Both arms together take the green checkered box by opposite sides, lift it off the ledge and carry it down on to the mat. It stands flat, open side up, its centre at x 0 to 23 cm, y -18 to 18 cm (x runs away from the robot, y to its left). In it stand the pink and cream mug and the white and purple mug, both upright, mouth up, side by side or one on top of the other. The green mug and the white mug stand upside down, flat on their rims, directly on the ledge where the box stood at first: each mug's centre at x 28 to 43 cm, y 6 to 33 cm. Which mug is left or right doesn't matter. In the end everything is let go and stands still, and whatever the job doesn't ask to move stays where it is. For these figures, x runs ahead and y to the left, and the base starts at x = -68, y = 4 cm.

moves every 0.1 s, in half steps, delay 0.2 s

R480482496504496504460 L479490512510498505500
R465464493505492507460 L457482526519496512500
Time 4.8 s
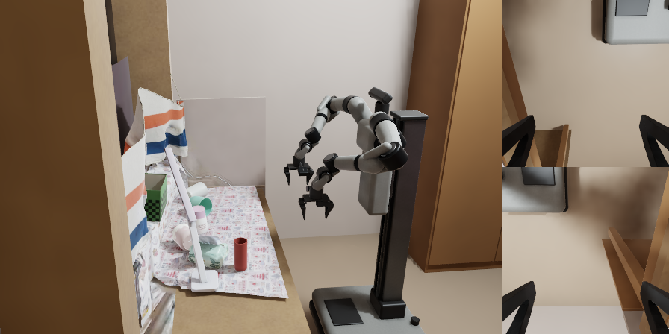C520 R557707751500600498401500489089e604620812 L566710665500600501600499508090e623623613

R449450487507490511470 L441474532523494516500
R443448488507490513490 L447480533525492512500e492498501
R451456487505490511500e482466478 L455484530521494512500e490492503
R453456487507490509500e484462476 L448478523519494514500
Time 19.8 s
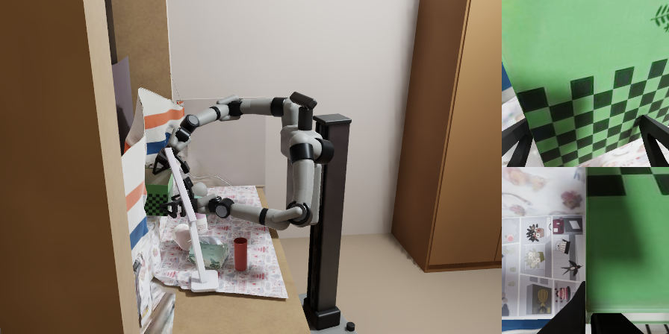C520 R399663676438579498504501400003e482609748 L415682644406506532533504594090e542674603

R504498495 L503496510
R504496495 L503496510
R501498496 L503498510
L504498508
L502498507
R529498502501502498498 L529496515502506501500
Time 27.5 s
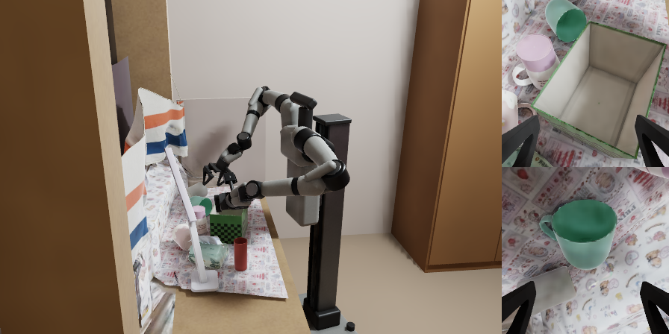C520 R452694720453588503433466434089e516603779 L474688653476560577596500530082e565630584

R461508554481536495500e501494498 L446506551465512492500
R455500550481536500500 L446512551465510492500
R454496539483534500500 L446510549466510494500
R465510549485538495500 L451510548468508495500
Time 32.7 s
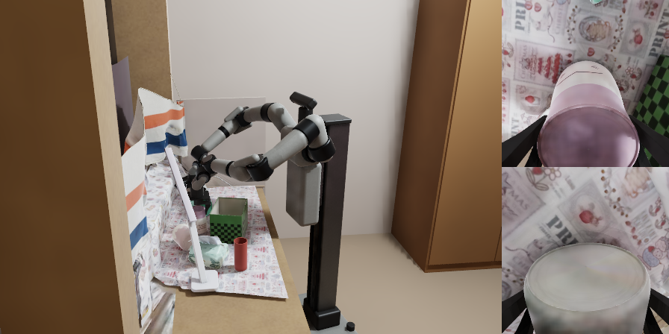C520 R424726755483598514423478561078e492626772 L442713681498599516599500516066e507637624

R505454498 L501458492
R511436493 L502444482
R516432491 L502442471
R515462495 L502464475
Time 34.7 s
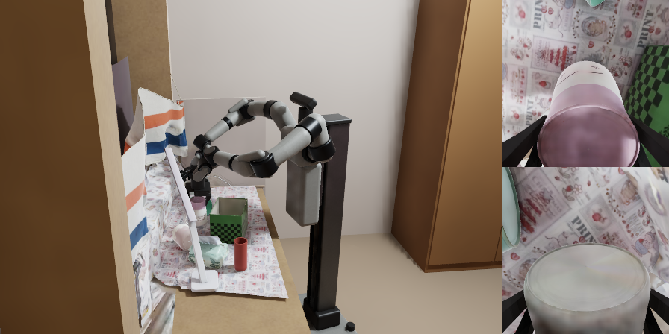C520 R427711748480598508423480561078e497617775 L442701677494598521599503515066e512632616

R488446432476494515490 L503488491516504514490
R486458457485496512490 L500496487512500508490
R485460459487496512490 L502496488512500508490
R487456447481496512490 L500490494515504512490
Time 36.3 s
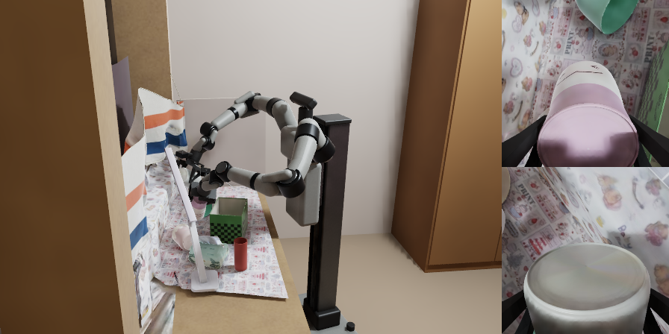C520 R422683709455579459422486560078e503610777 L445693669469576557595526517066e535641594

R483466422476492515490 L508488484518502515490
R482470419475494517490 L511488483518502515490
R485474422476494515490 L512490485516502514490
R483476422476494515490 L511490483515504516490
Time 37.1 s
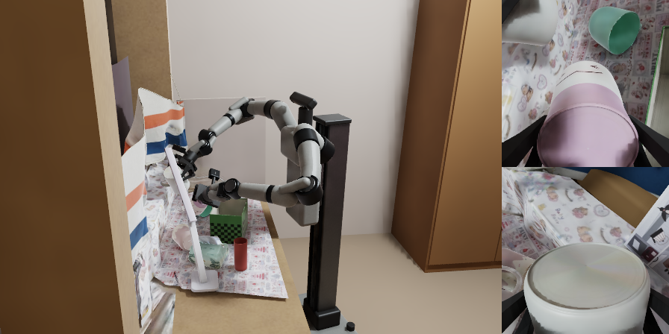C520 R415672684445553436421490560078e495617774 L448688663459554573589541519066e548645588

R475490427478496515490 L515490476513502517490
R478494426476496515490 L518494473511502517490
R472492424474496518490 L520492469512504521490
R474494429476496515490 L517494470510504519490
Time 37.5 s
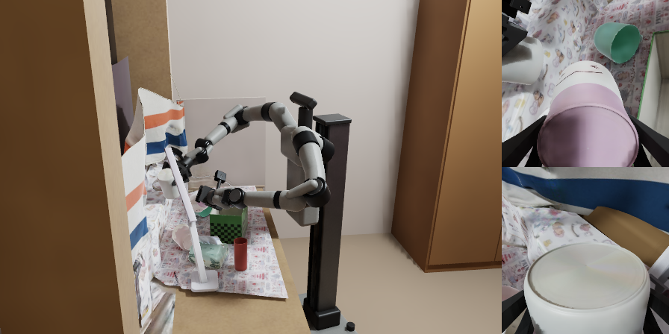C520 R410671671441538428421491560078e489626769 L452685659456541580584549521066e554646587

R477496428476496515490 L519502464508504518490
R472490424475498517490 L524498464509504522490
R477494428476498515490 L523498466508502520490
R480494427476496515490 L528500463508504520490
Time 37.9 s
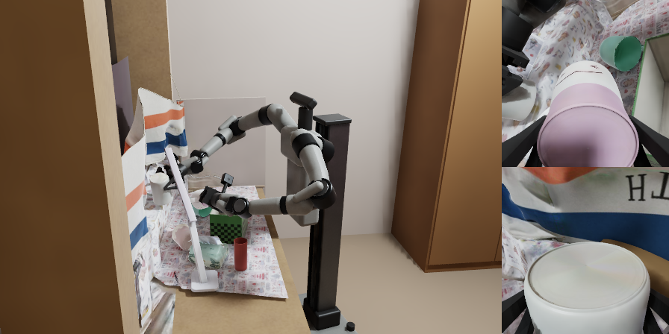C520 R404671659439520423421492561078e483637761 L456681654454528584578559522066e559647586

R474494425475496517490 L535496457508506526490
R484494443481496510490e491560448 L524502464504502518490
R494502451487496506490e498552457 L530506464504504518490
R490506456488496509490 L538494460507508528490
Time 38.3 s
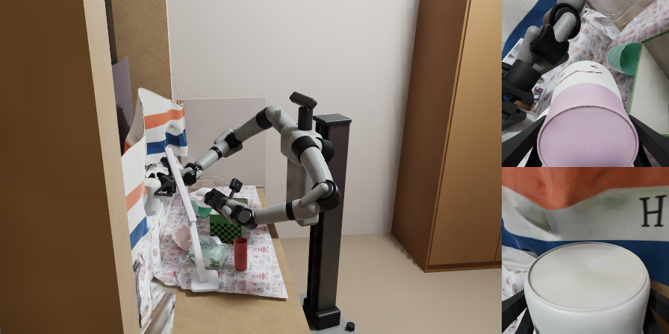C520 R398671647438502422422493562078e479649750 L461680647453516587568569524066e562648585

R489518466490498505490 L540498447508506531490
R497526473493496502490 L544504450507506528490
R499510485497498503514 L544500454508506526490
R500500494499498502513 L542498455508506526490
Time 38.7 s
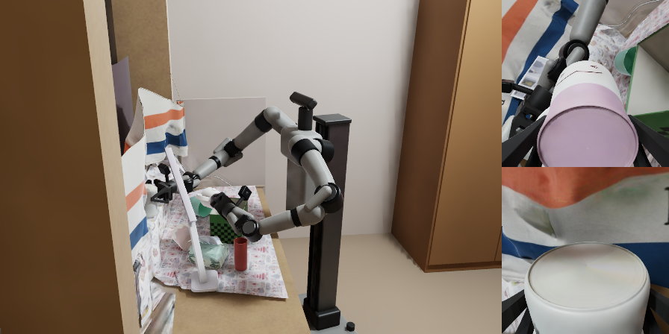C520 R395674641439496421421495561078e479657743 L468678639456503590555580524066e565651586

R501500496500498500513 L536500464507504522490
R501500496 L530502470506504519490
R512488508 L519490488505504510490
R520476520 L506480496
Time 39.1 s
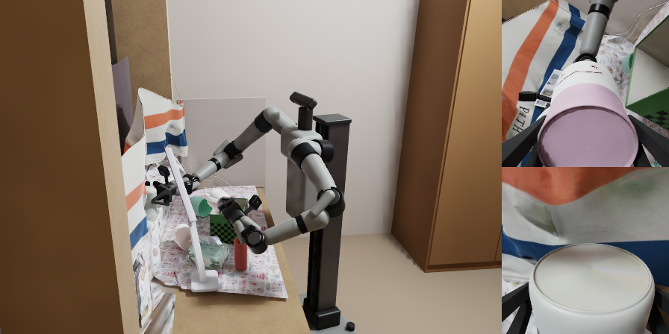C520 R395675640439494421421495561089e479658742 L476677630459493591542587526066e567654586

R527464537 L502466501
R529464549e514480562 L500456500
R523466542e515484554 L500464500
R516470533 L502474501
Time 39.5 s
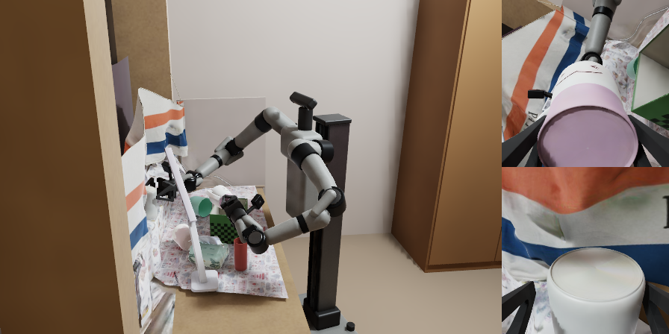C520 R400671644440495420420495560089e480656748 L477672628460491591539588526066e568653586

R508494520 L502486501
R504496508 L502494501
hold
hold
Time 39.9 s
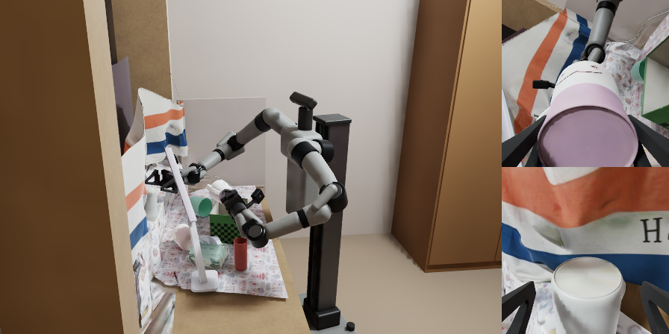C520 R403666650440494420421494561089e482653755 L477668628460491591539588526066e568649585

hold
hold
hold
hold
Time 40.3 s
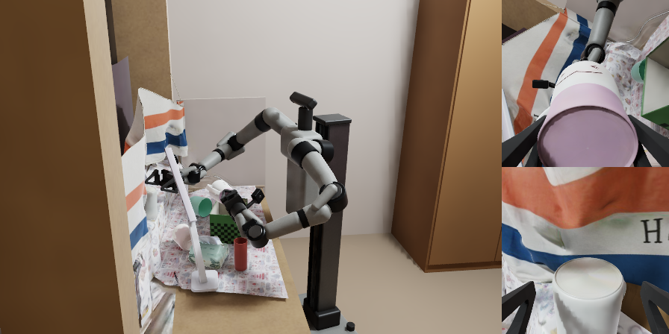C520 R403666650440494420421494560089e482653755 L477668628460491591539588526066e568649584

hold
R509514527508496501500
R520526552516490502500
R512524549516490502500
R511522553516490502500
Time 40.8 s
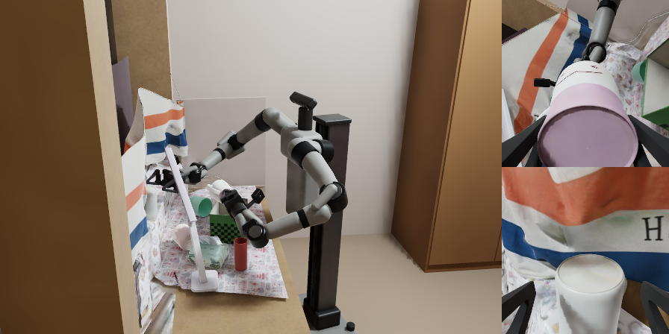C520 R405667652442497419419492558089e483651757 L477668628460490591540588527066e568649585

R522522552516486502500
R523530566521486501500
R511518551515490501500
R517516547515488501500
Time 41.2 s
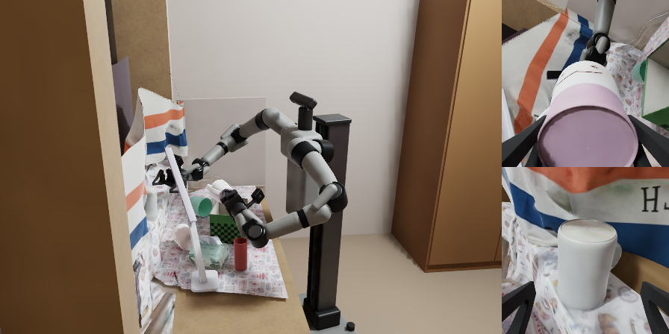C520 R408674663448507415415485550089e487645766 L477668629460490591540588527066e568649585

R522518550516486502500
R523526566520486503500
R513514547516490504500
R516514544516488504500
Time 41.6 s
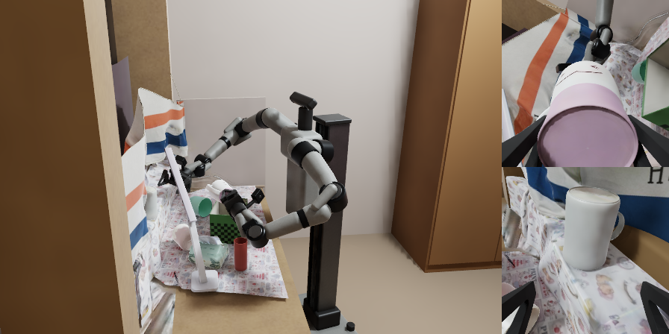C520 R412679674455518412411481542089e491639772 L477668629460490591540588527066e568649584

R523520549518484504500
R523528566522482504500
R514518545516490504500
R513518547518490502500
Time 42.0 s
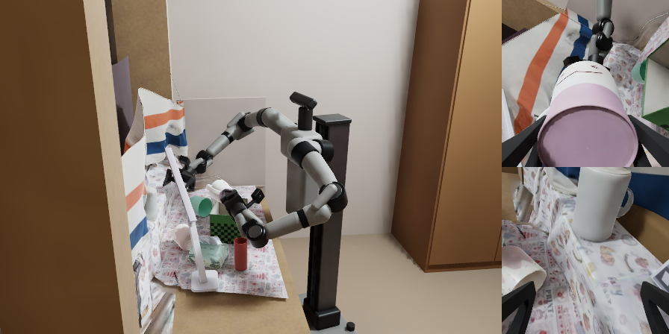C520 R416684683463528411408476531089e494633776 L477668629460490591540588527066e568649584

R519524554522484504500
R518522562522482504500
R515524565524482504500
R521526565528478504500
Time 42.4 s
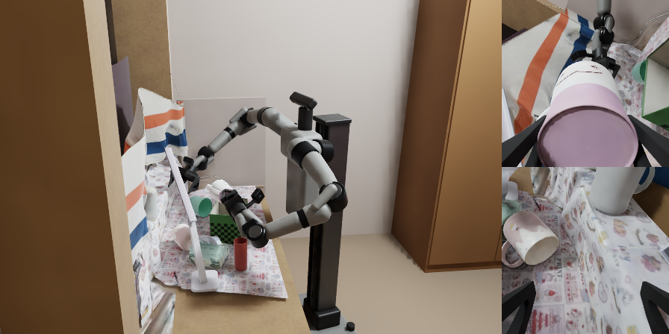C520 R420689693471539412406472519089e498628779 L477668629460490591540588527066e568649584

R514520550522484504500
R510516548522484504500
R518520551528478504500
R513520558532476505500
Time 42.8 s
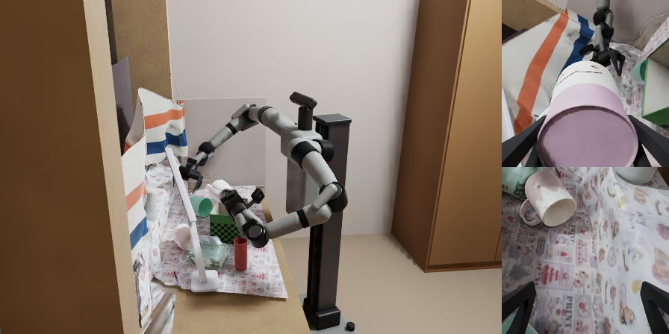C520 R424694704481552417405470503089e500624781 L477668629460490591540588527066e568649584

R509514552530476504500
R509510541530474504500
R506506536530474506500
R501502532530474506500
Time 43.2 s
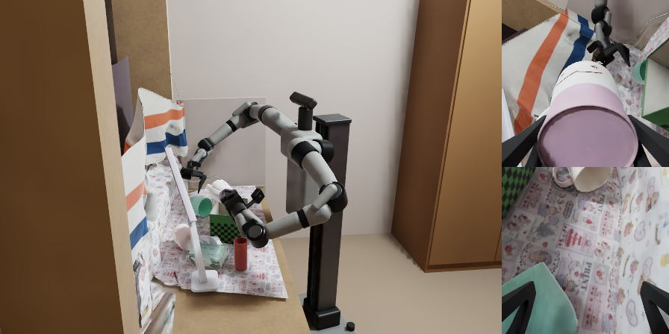C520 R428700714493568427406471481089e501622781 L477668629460490591540588527066e568649584

R500502530530472506500
R498500523531472507500
R497498514530472506500
R499498510530472504500
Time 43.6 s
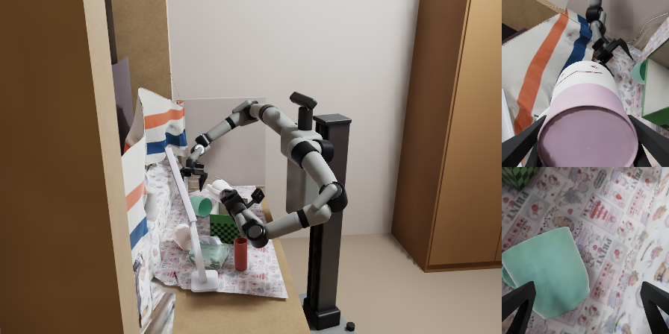C520 R430702721503582443412475459089e501620781 L477668629460490591540588527066e568649584

R497498509530470504500
R494496504520482505500
R493494502516484504500
R497498509520482503500
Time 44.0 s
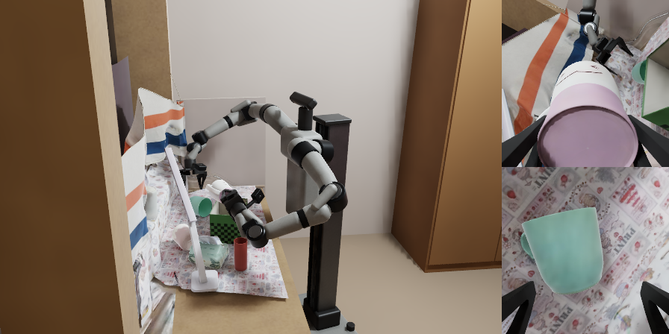C520 R431702724510592462422484439089e499620780 L477668629460490591540588527066e568649584

R497496503516484504500
R495494502513484505500
R495496507518482504500
R495496502518482504500
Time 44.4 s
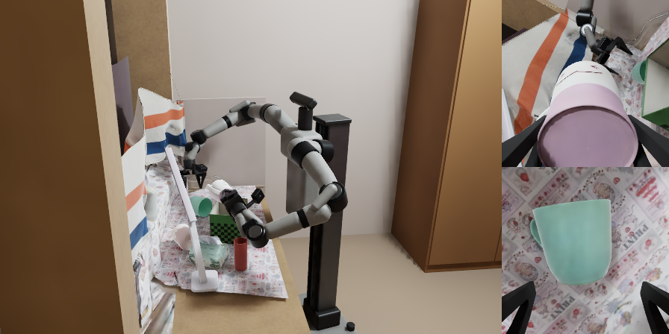C520 R431703726512596474428490431089e498621779 L477668629460490591540588527066e568649584

R496494501516484504500
R495494496508490503500
R496494494501494503500
R495494496
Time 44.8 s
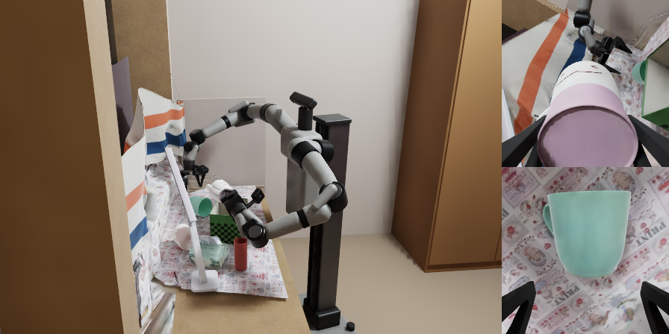C520 R431703728513598485435497424089e497621778 L477668629460490591540588527066e568649584

R494494498
R494494498
R494494498
R494496498
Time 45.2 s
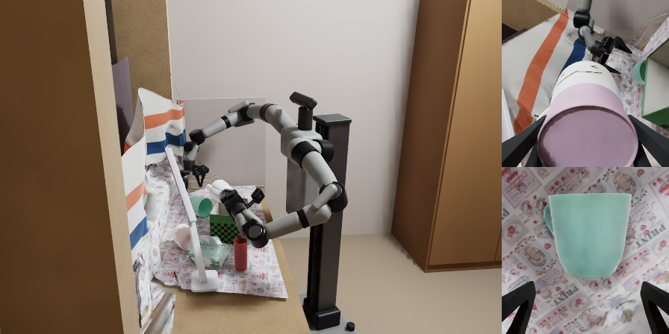C520 R432703727513598485436497423089e497621778 L477668629460490591540588527066e568649584

R497498497
hold
hold
hold
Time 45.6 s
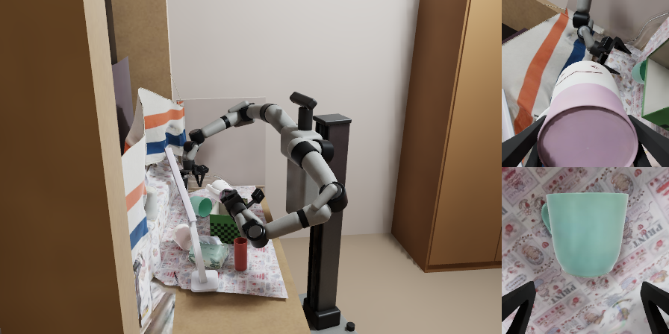C520 R431703727513598486436497423089e496622777 L477668629460490591540588527066e568649584

R501526498
R501554498
R504568495501502498500
R510572497
R511564493
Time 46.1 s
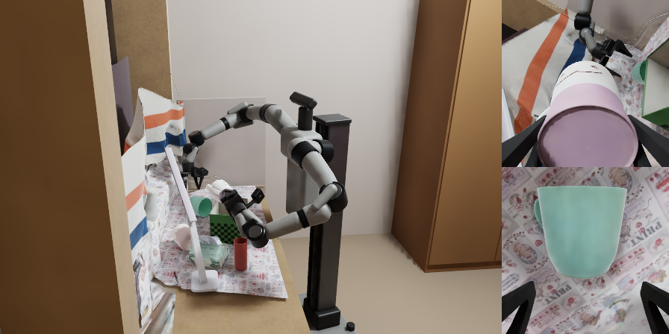C520 R430707726511598486437496422089e495623777 L477668629460490591540588527066e568649584

R512560496
R514556497
R511550498
R509534499
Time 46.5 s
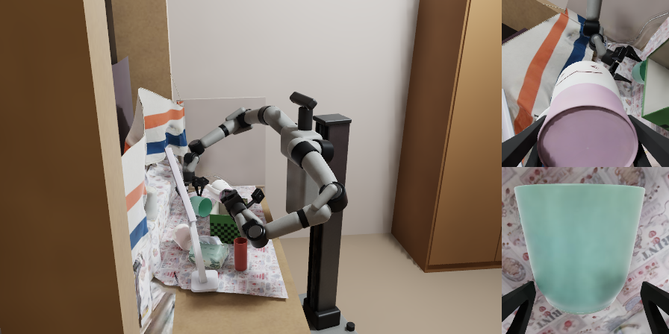C520 R430718725511598486437496422089e493629775 L477668629460490591540588527066e568649584

R508518503
R505508504503502499460
R505508504502502501460
R505508504501502498460
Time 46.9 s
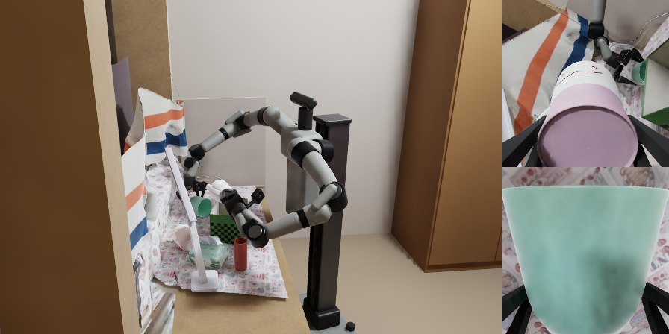C520 R431722724512598486437496422087e492632775 L477668629460490591540588527066e568649584

R505508504501500498460
R507508505501500498460
R506488502
R506468502
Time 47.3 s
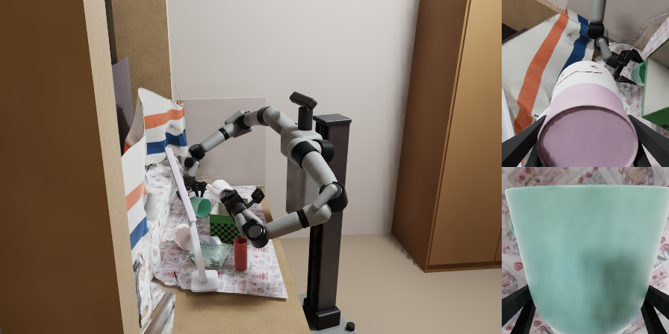C520 R431722724511598486437496423084e492631775 L477668629460490591540588527066e568649584

R501450496
R491436490
R486450491
R491474497
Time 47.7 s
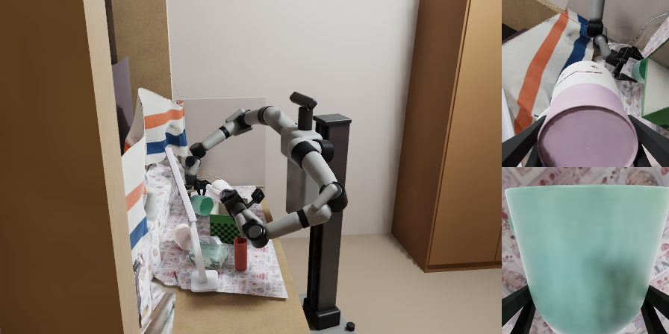C520 R433719724514598487437499422084e493630775 L477668629460490591540588527066e568649584

R494488500
R496490501
R496490501
R496492499
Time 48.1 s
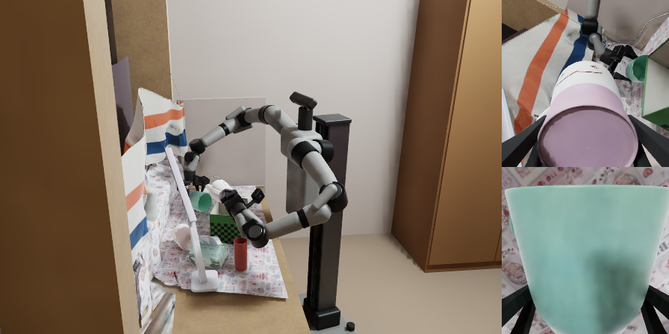C520 R432715723512598487437498422084e494627775 L477668629460490591540588527066e568649584

R497494497
hold
hold
hold
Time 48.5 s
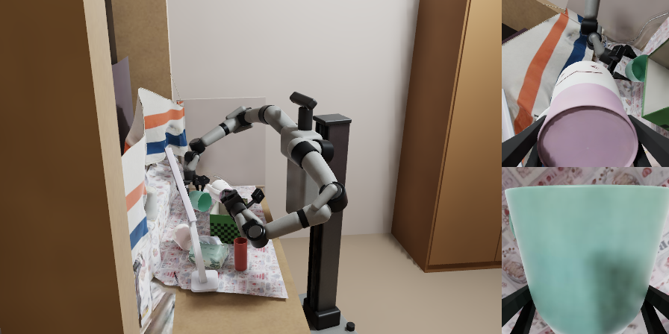C520 R432714723512598487437498423084e494627775 L477668629460490591540588527066e568649584

hold
R487480478505498510490
R475458457508494520490
R462436433512488532490
R456428422514488537490
R458428415514486537490
R458426417514486537490
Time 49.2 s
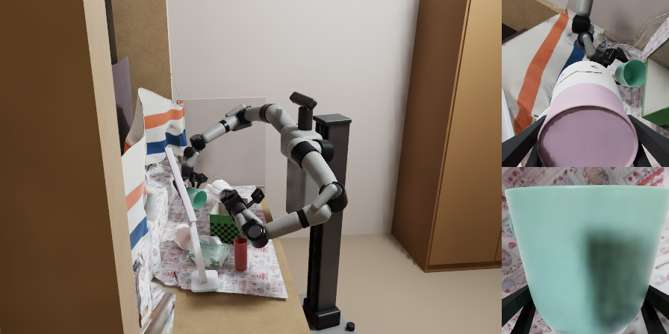C520 R426705715497600493439493421084e493624774 L477668629460490591540588527066e568649584

R458428421514488537490
R461432420515488535490
R463440425515486535490
R466444428514486537490
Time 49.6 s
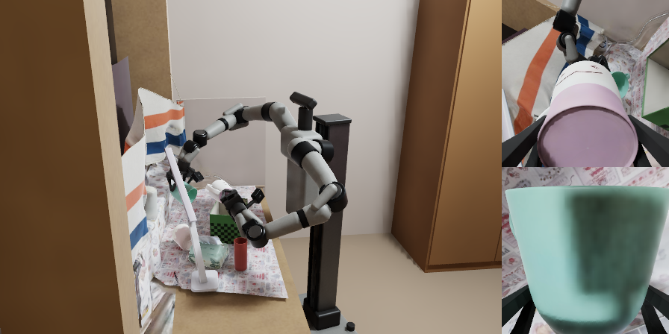C520 R417690701472596503448487416084e488623768 L477668629460490591540588527066e568649584

R469452438514488537490
R470456442514488537490
R472464448516488538490
R473470452516488538490
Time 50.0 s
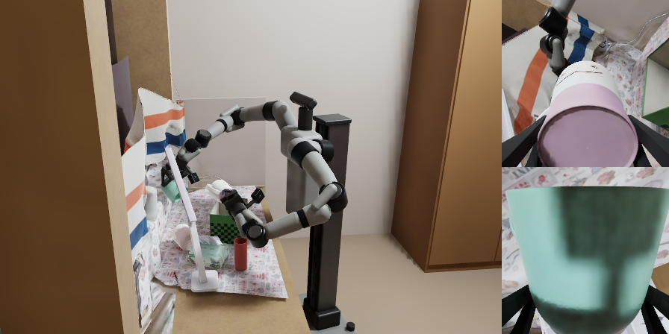C520 R410680689448585509458484411084e484623761 L477668629460490591540588527066e568649584

R476476460515488535490
R475480468514490537490
R476484472516492538490
R480490474516490538490
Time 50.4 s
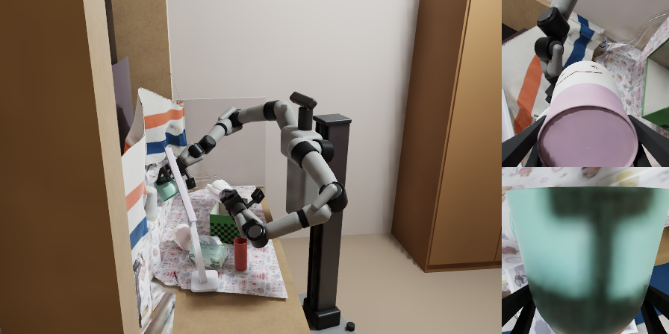C520 R405674680428568512469484406084e481624755 L477668629460490591540588527066e568649584

R481492476516490538490
R480494478514490537490
R482496479514490537490
R484498479516490538490
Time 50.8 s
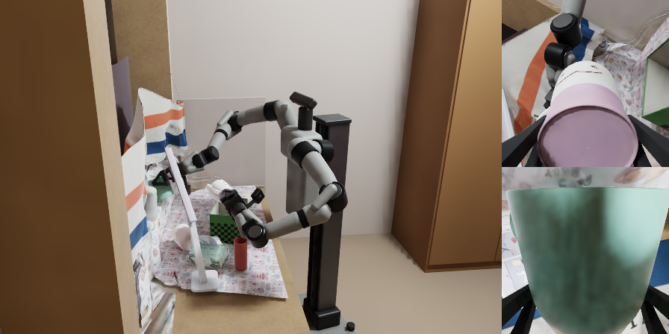C520 R400672676412545514478488403084e479627751 L477668629460490591540588527066e568649584

R484502479517490536490
R486504480515490535490
R488510481515490531490
R490518481512492526490
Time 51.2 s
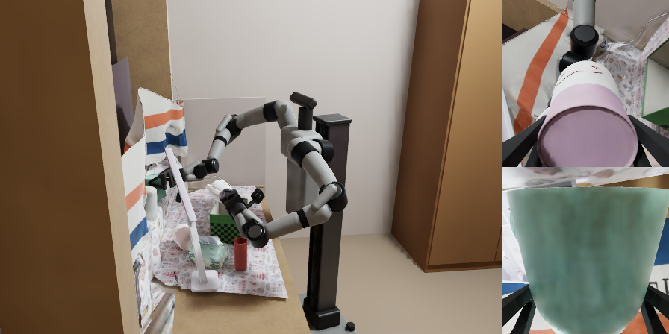C520 R396670673402518512487493401084e478630746 L477668629460490591540588527066e568649584

R492530487507496515490
R495540490504496506490e496520475
R501530492502496501514e498506482
R503512492502498501507
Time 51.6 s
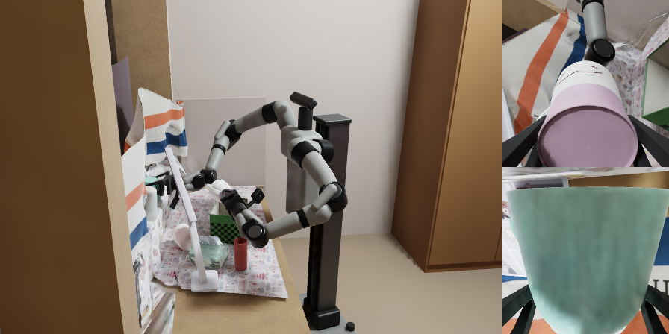C520 R394673672401503510490497401084e477635742 L477668629460490591540588527066e568649584

R503504492502498501507
R502504494
R517484495
R532464492
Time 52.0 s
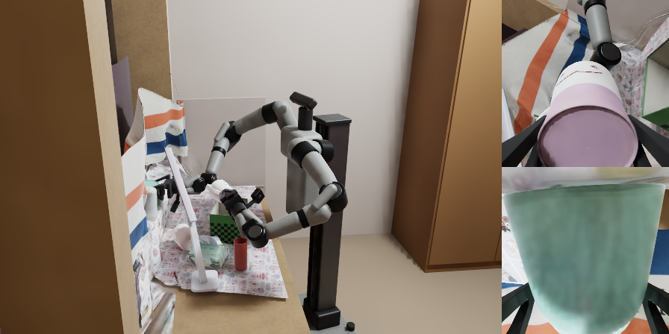C520 R394676671400503509491498400089e477636741 L477668629460490591540588527066e568649584

R539452493
R531454503
R516478508
R505494504e503482499
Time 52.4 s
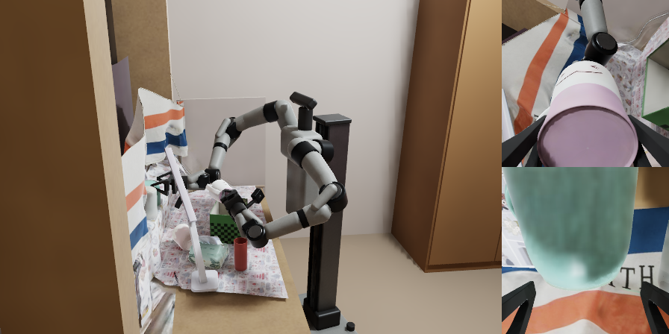C520 R400669669400503508492497400089e477632742 L477668629460490591540588527066e568649584

R501504504e501490496
hold
hold
hold
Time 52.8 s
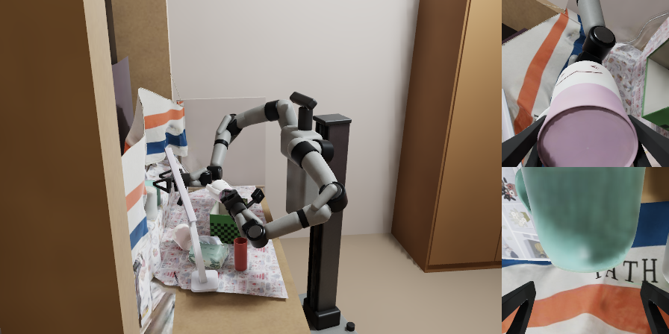C520 R402668670400503508492498400089e478628743 L477668629460490591540588527066e568649584

R511512500493502489460
R519524500486502480460
R530534500478502473463
R528536506475504470483
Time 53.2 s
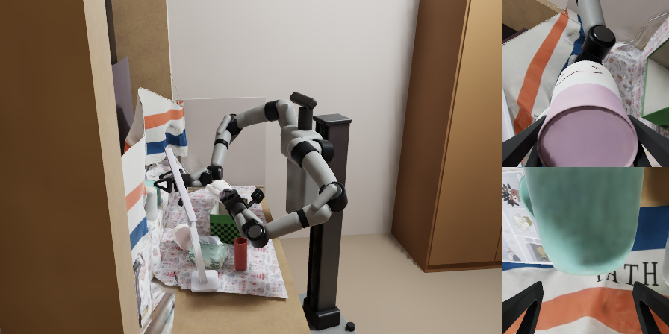C520 R403669670401507509491496400066e478629743 L477668629460490591540588527066e568649584

R531546509476506466500
R531544507475506468500
R530542506475504468500
R530544506475504468500
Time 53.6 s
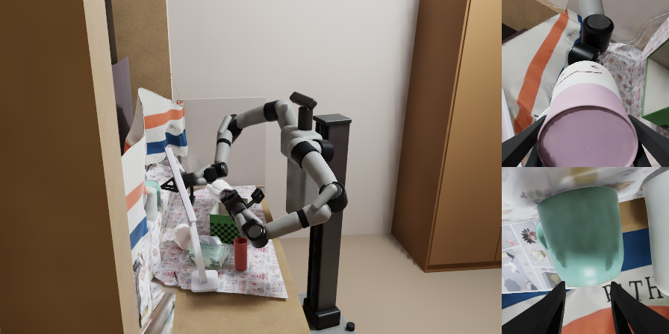C520 R409676670405529509485482403038e479630746 L477668629460490591540588527066e568649584

R529542508475504468500
R531540507475504468500
R530540506475506468500e507508522
R530540506475506468500
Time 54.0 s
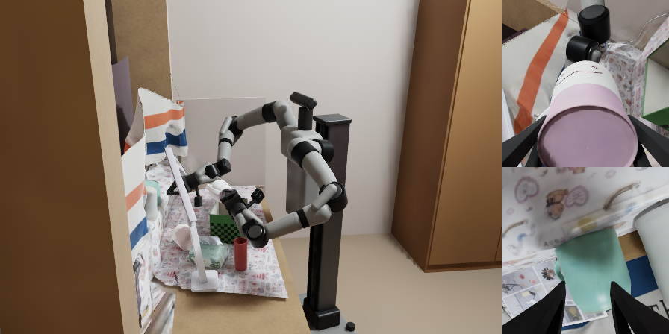C520 R415683670414551504478470407038e480633750 L477668629460490591540588527066e568649584

R528538504475504470500
R528536506475504470500
R527540508475506468500
R525538507475506468500
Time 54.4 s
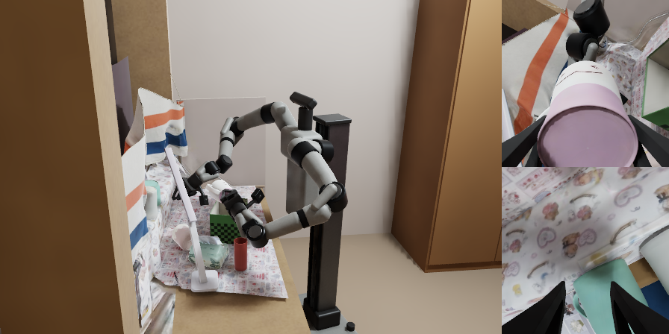C520 R420690670427569496467460415038e481635755 L477668629460490591540588527066e568649584

R526536505475504468500
R525536507475504468500
R523534506475504468500
R523534506475504468500
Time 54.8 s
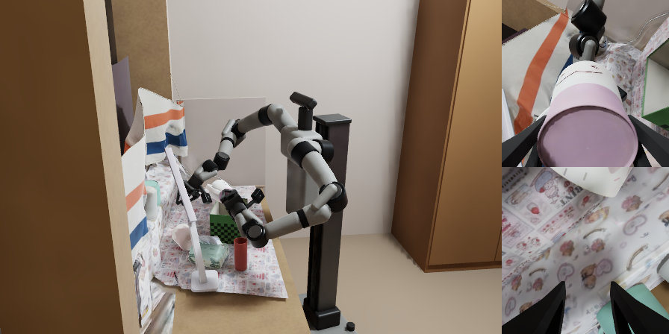C520 R425697670444582485454454424038e483639760 L477668629460490591540588527066e568649584

R521532506475504468500
R520530505475506468500
R516528504475506470500
R515528505475506470500
